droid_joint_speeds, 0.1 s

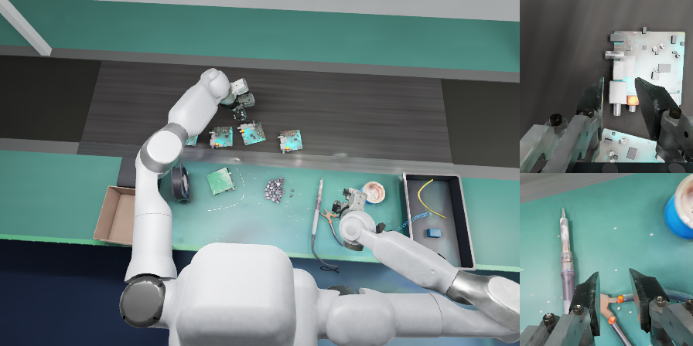R joints 50 2 -113 137 119 -11 57, 349 -309 114, 45 -7 -89, -15 -99 0, 28. L joints 155 83 -88 -31 -62 23 54, 699 70 75, 12 -32 -94, -94 -34 -1, 28. Camera 62 -25 1263, 32 2 -95, 6 -100 0

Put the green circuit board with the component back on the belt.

[0.00, 0.00, 0.00, 0.00, 0.00, 0.00, 0.00, 0.68, -0.04, -0.02, 0.01, 0.00, 0.00, 0.00, 0.02, 0.68]
